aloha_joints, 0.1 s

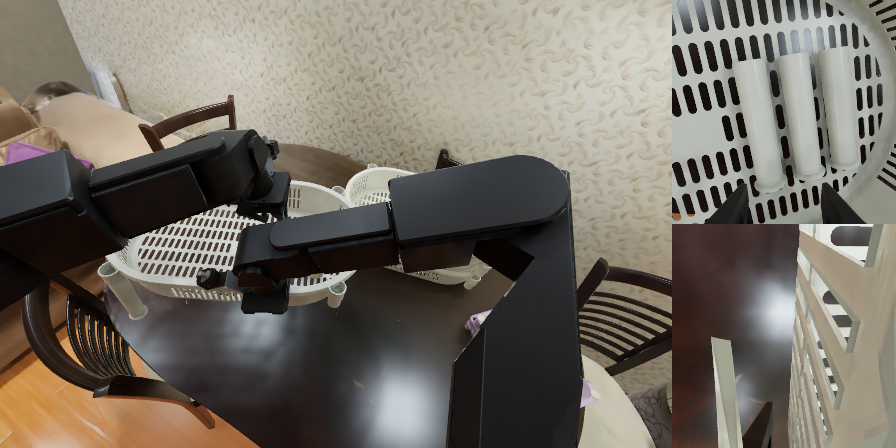R joints -113 18 117 -107 -98 -1 72, 393 -53 265, 13 -12 -98, 98 -13 15, 12. L joints 98 -9 -83 78 108 53 -73, 519 -57 353, 13 -32 -94, -30 -92 27, 37. Camera 103 -52 776, 67 -20 -71, -15 -98 14
[1.703, -0.161, -1.444, 1.359, 1.891, 0.923, -1.277, 0.37, -1.981, 0.319, 2.047, -1.861, -1.718, -0.010, 1.257, 0.12]

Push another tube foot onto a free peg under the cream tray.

[1.698, -0.143, -1.528, 1.257, 1.957, 0.944, -1.272, 0.37, -1.984, 0.314, 2.024, -1.865, -1.723, -0.018, 1.241, 0.00]
